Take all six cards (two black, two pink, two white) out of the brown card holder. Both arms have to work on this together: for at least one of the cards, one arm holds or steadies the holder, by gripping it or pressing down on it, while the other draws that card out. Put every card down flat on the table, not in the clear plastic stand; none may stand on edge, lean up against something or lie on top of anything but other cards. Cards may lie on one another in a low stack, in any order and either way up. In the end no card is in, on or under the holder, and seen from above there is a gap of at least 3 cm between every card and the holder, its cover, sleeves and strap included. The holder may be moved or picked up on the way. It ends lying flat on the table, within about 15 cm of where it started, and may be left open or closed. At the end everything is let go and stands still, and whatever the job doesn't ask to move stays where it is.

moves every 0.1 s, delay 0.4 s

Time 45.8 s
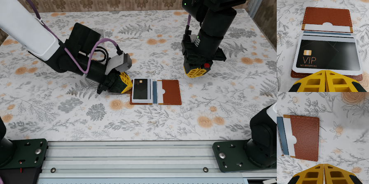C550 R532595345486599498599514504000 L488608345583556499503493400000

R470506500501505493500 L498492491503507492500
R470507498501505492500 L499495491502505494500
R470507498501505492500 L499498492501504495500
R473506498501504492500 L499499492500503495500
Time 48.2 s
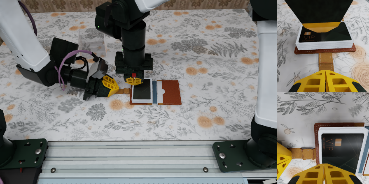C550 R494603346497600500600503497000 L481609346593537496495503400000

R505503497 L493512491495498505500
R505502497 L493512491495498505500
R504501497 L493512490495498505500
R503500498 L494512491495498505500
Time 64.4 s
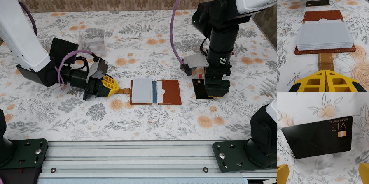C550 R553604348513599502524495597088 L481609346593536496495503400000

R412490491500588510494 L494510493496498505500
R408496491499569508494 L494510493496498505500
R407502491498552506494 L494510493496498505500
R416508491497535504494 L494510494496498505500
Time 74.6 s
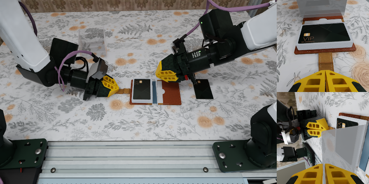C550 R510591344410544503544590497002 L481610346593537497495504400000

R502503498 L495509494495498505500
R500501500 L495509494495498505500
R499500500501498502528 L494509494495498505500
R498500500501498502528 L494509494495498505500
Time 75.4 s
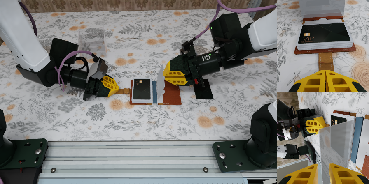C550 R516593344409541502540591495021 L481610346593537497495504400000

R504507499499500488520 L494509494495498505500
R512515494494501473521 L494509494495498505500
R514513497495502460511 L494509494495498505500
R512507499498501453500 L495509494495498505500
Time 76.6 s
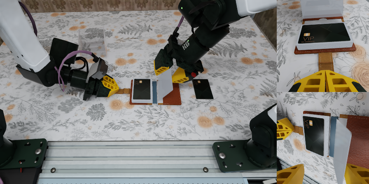C550 R516594344449586500586551500050 L481610346593537497495504400000

R532519502501502478500 L495509494495498505500
R530518500500502480500 L494509494495498505500
R523508495498502485500 L494509494495498505500
R518499492497502489500 L494509494495498505500
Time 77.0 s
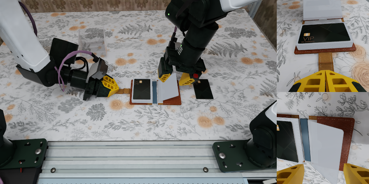C550 R524601344478598499598522498050 L481610346593537497495504400000

R508485493497503491500 L495509494495498505500
R499474497499505492500 L495509494495498505500
R476471503502505493460 L495509494495498505500
R458476505503506493460 L494509494495498505500
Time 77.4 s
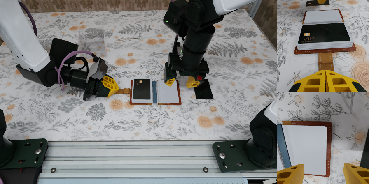C550 R529604344489599498599511497050 L481610346593537497495504400000

R446493503502506491469 L494509494495498505500
R442508503501506489490 L494509494495498505500
R446517502501506490500 L494509494495498505500
R450520504502505491500 L495509494495498505500
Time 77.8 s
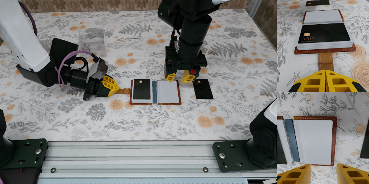C550 R523597344490599498599510498021 L481610346593537497495504400000

R468519503503504493500 L495509494495498505500
R481518503503503494500 L495509494495498505500
R495512503503503495500 L494509494495498505500
R497506506504504496500 L494509494495498505500
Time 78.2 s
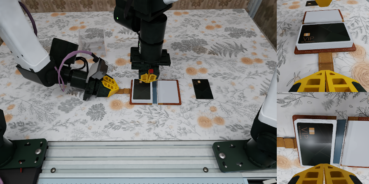C550 R502599344494600497600506500000 L481610346593537497495504400000

R497502507505503497500 L494509494495498505500
R497501507505503497500 L495509494495498505500
R498502506505503497500 L495509494495498505500
R498502506505503497500 L495509494495498505500
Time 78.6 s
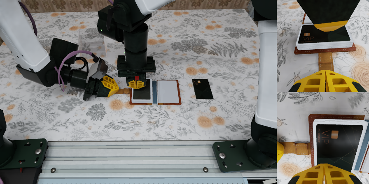C550 R495604343498600495600502500000 L481610346593537497495504400000

R498502504504502498500 L494509494495498505500
R499501503503502498500 L494509494495498505500
R499500502 L494509494495498505500
L495509494495498505500
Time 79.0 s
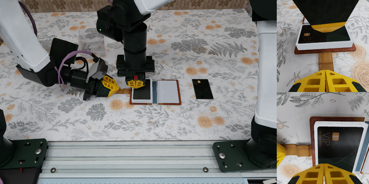C550 R495604344499600497600501499000 L481610346593537497495504400000

L495509494495498505500
L494509494495498505500
L494509494495498505500
R501506499 L494509494495498505500
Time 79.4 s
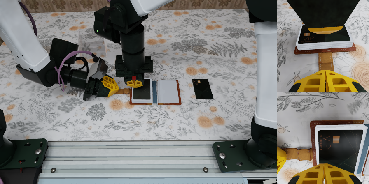C550 R494605345501600500600499497000 L481610346593537497495504400000

R501511499 L495509494495498505500
R501515499 L495509494495498505500
R502518498 L495509494495498505500
R504515497 L494509494495498505500
R505511496 L494509494495498505500
R509507496 L494509494495498505500
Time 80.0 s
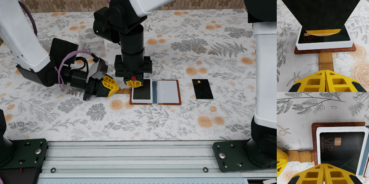C550 R494606346500600501600500497000 L481610346593537497495504400000

R514506496 L495509494495498505500
R518507495 L495509494495498505500
R522507495 L495509494495498505500
R525507493497499498500 L494509494495498505500
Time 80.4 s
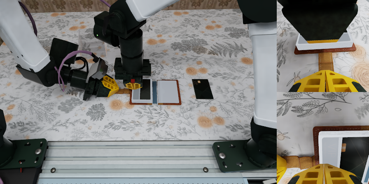C550 R493608346500600501600500497000 L481610346593537497495504400000

R527507493496499497500 L494509494495498505500
R529507492496499496500 L494509494495498505500
R531507492496499495500 L495509494495498505500
R532507492495499494500 L495509494495498505500
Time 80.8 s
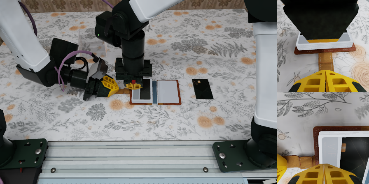C550 R493608346497600503600503497000 L481610346593537497495504400000

R533507491495499494500 L495509494495498505500
R530507491495499494500 L494509494495498505500
R527507491495498494500 L494509494495498505500
R525507491495498494500 L494509494495498505500
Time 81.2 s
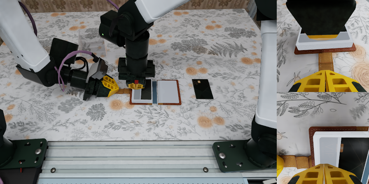C550 R496608346495600504600505496000 L481610346593537497495504400000

R524507491495498494500 L495509494495498505500
R524507491495499494500 L495509494495498505500
R524507491495499494500 L495509494495498505500
R522507491495499494500 L494509494495498505500
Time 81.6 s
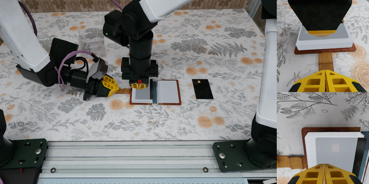C550 R497608346495600504600505497000 L481610346593537497495504400000

R518507491496499494500 L494509494495498505500
R515507491496499494500 L494509494495498505500
R515507491496500494500 L495509494495498505500
R515507491496500494500 L495509494495498505500
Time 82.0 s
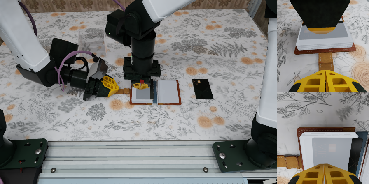C550 R499608346495600503600505497000 L481610346593537497495504400000

R515506491496500494500 L494509494495498505500
R515507491496500494500 L494509494495498505500
R515506491496500494500 L494509494495498505500
R515507491496500494500 L495509494495498505500
R515506491496500494500 L495509494495498505500
R515506491496500494500 L495509494495498505500
R515507491496500494500 L494509494495498505500
R518506491496500494500 L494509494495498505500
R521507491496500494500 L494509494495498505500
R522507491496500494500 L495509494495498505500
R520507491496499495500 L495509494495498505500
R516507492496499495500 L494509494495498505500
R514507492496499495500 L494509494495498505500
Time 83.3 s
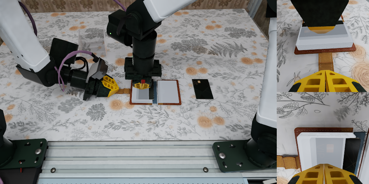C550 R500608346495600503600505497000 L481610346593537497495504400000

R513506492496500495500 L494509494495498505500
R513506492496500495500 L495509494495498505500
R513506492496500495500 L495509494495498505500
R513506492496500495500 L495509494495498505500
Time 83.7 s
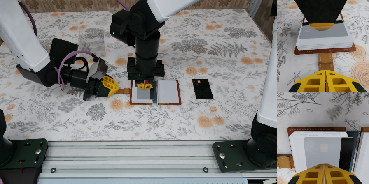C550 R501608346496600503600504498000 L481610346593537497495504400000

R513506492496500495500 L494509494495498505500
R512506492496500495500 L494509494495498505500
R512506493496500495500 L494509494495498505500
R512506493496500495500 L495509494495498505500
R512506493496500495500 L495509494495498505500
R512506492497500495500 L495509494495498505500
R512506493497500495500 L494509494495498505500
R511499494497500495500 L494509494495498505500
R509492496497500495500 L494509494495498505500
R510485496497500495540 L495509494495498505500
R510479495497500495540 L495509494495498505500
R503479499499487498540 L495509494495498505500
R494478504501474501540 L494509494495498505500
R490478508502457504540 L494509494495498505500
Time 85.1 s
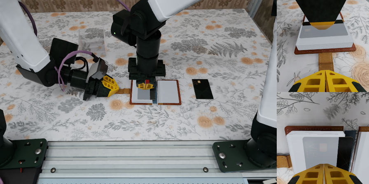C550 R503608345498600501600502498007 L481610346593537497495504400000

R489478511502444504528 L494509494495498505500
R490482511501431504512 L495509494495498505500
R491484511500421503505 L495509494495498505500
R491489511500420503500 L494509494495498505500
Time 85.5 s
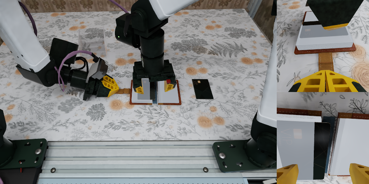C550 R509607342508600494599493516081 L481610346593537497495504400000

R490492511500421503500 L494509494495498505500
R489494511500431504500 L494509494495498505500
R489497509500439503500 L495509494495498505500
R488497508501459504500 L495509494495498505500
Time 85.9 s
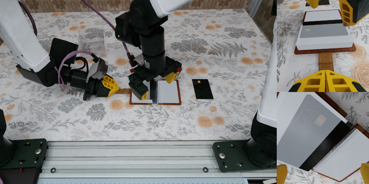C550 R511606342512599495574495567093 L481610346593537497495504400000

R485495508503474505500 L495509494495498505500
R482494508504486507500 L494509494495498505500
R481494508504492507500 L494509494495498505500
R480494508505495507500 L494509494495498505500
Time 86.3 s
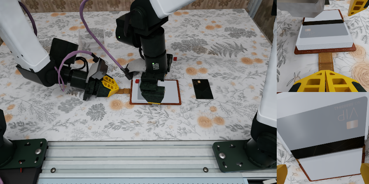C550 R513606343516599497520499598093 L481610346593537497495504400000

R480493508505497508500 L495509494495498505500
R481493508505498507500 L495509494495498505500
R484493507504499506500 L495509494495498504500
R487493506503500505500 L494509494495498505500
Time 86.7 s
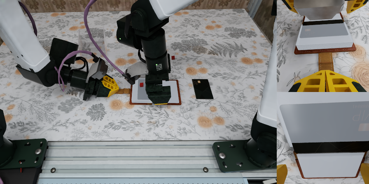C550 R514606343517599498505501600093 L481610346593537497495504400000

R491494505502500504500 L494509494495498505500
R495495502 L495509494495498505500
R498497500 L495509494495498505500
R499497499 L495509494495498505500
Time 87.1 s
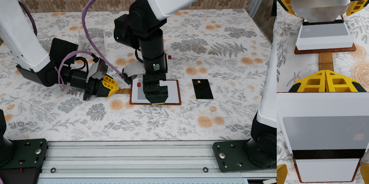C550 R511606344513599501502499600093 L481610346593537497495504400000

R499497500 L494509494495498505500
R499497500 L494509494495498505500
L494509494495498505500
L495509494495498505500
R501500499 L495509494495498504500
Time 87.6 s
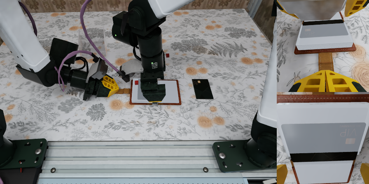C550 R510605345511599503502497600093 L481610346593537497495504400000

R501500499 L495509494495498505500
R501500499 L494509494495498505500
R501500499 L494509494495498505500
R501500499 L494509494495498505500
L495509494495498504500
R501500499 L495509494495498504500
R501500499 L495509494495498505500
R501504498499501499500 L495509494495498505500
R501507498498500498500 L495509494495498504500
R501508498498500497500 L494509494495498504500
R501511498497500497500 L494509494495498505500
R502515497496500495500 L495509494495498505500
R503518496496500494500 L495509493495498504500
R504518495496500494500 L495509494495498505500
R505516495496500495500 L495509494495498505500
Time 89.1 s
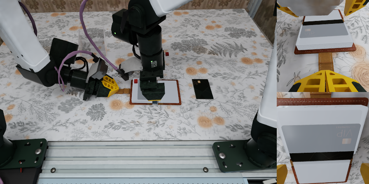C550 R509604346510599504502496600093 L481610346593537497495504400000

R505513496497500496500 L495509494495498505500
R505513496497501496500 L494509494495498505500
R505513496497501496495 L494509494495498505500
R505513496497501496495 L494509494495498505500
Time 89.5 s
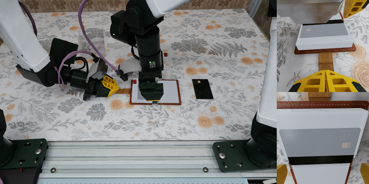C550 R508606346511599503502497600093 L481610346593537497495504400000

R505511496497500496494 L495509494495498504500
R503508497498500497494 L495509494495498504500
R502503498499500499494 L495509494495498505500
R501502499499500499494 L495509494495498505500
R501502499499500499495 L495509494495498505500
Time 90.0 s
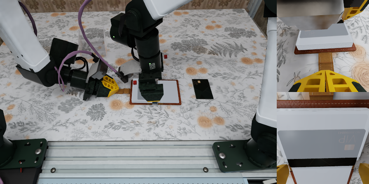C550 R509608345513599501502499600087 L481610346593537497495504400000

R501502499499500499495 L494509494495498505500
R501502499499500499507 L494509494495498505500
R501502499 L494509494495498505500
R501502499 L495509494495498505500
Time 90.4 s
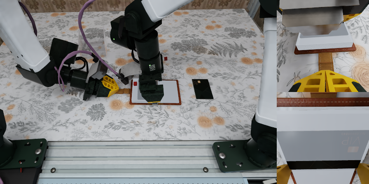C550 R509608345514599501502499600084 L481610346593537497495504400000

R501502499 L495509494495498505500
R501502499 L495509494495498505500
R501502499 L494509494495498505500
R501502499 L494509494495498505500
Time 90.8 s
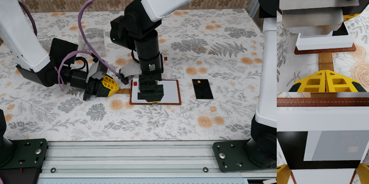C550 R509608345514599500502499600084 L481610346593537497495504400000

R501502499 L494509494495498505500
R501502499 L495509494495498505500
R501502499 L495509494495498505500
R501502499 L495509494495498505500
R501502499 L494509494495498505500
R501502499 L494509494495498505500
R505501499 L494509494495498505500
R510501498 L495509494495498505500
R514500498 L495509494495498505500
R518500497 L495509494495498505500
R521499496 L494509494495498505500
R525499496 L494509494495498505500
R527496497 L494509494495498505500
R526493498 L495509494495498505500
R521492499 L495509494495498505500
R517491499 L495509494495498505500
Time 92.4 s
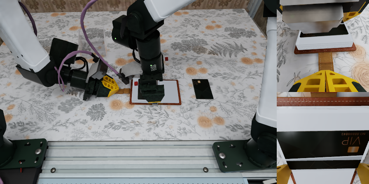C550 R510608345512599500502499600085 L481610346593537497495504400000

R514491498 L494509494495498505500
R514491498 L494510494495498505500
R514491498 L494509494495498505500
R513491498 L495509494495498505500
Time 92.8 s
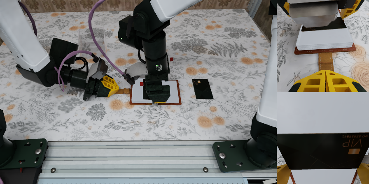C550 R513609345513599499502501600085 L481610346593537497495504400000

R510491499 L495509494495498505500
R503491502 L494509494495498505500
R498493505504500502500 L494509494495498505500
R497495505504500502500 L494509494495498505500
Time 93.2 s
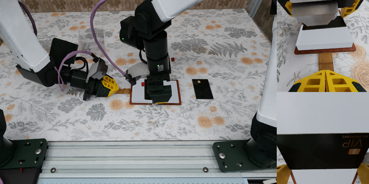C550 R515609344514599498502502600085 L481610346593537497495504400000

R497498504503500501500 L495509494495498505500
R497500503 L495509494495498505500
R497501503 L495509494495498505500
R497501503 L494509494495498505500
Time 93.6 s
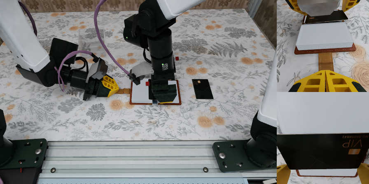C550 R517607343515599498502502600085 L481610346593537497495504400000

R497501502 L494509494495498505500
R496501502 L494509494495498505500
R496501502 L495509494495498505500
R497501502 L495509494495498505500
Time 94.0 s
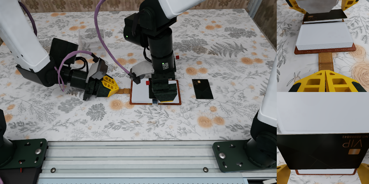C550 R518606344515599499502501600085 L481610346593537497495504400000

R498501502 L495509494495498505500
L494509494495498505500
L494509494495498505500
L494509494495498505500
R515497500 L495509494495498505500
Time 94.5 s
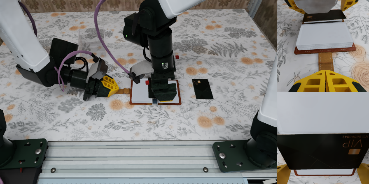C550 R517607344515599500502500600085 L481610346593537497495504400000

R530494499 L495509494495498505500
R551491501 L495509494495498504500
R563487504 L494509494495498505500
R568487506 L494509494495498505500
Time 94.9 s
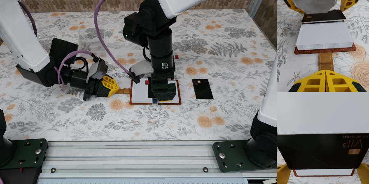C550 R517607344514599500502500600085 L481610346593537497495504400000

R569489505500495500500 L495509494495498505500
R562500502499493500500 L495509494495498504500
R556510499499492500500 L495509494495498505500
R537518498499491500500 L494509494495498505500
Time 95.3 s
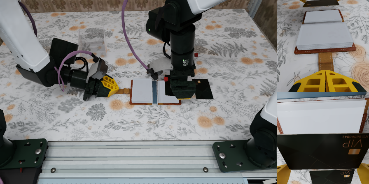C550 R536604346514599499508500600085 L481610346593537497495504400000

R521519500500492500500 L495509494495498504500
R506515504501493501500 L494509494495498505500
R501513504501494501500 L495509494495498505500
R500511502500496500500 L495509494495498505500
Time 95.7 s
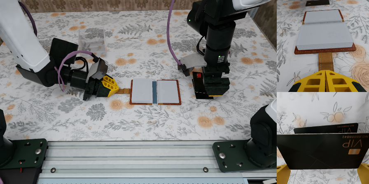C550 R554604346514599498509501600085 L481610346593537497495504400000

R501510499 L495509494495498504500
R502508498 L494509494495498505500
R502507497 L494509494495498505500
R502506496497498500514 L495509494495498504500
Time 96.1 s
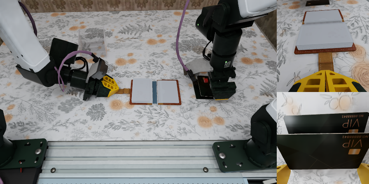C550 R557608347514599501504498600085 L481610346593537497495504400000

R502506495497499499509 L495509494495498504500
R502505495497499499506 L495509494495498505500
R501503497 L495509494495498505500
L495509494495498504500
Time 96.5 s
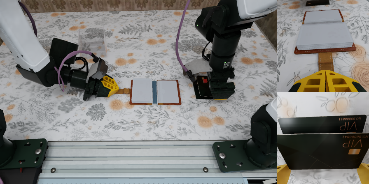C550 R557609347513599502503498600087 L481610346593537497495504400000

L494509495495498504500
R499489500 L494509495495498505500
R499478500 L495509494495498504500
R487474499502525502495 L495509493495498505500
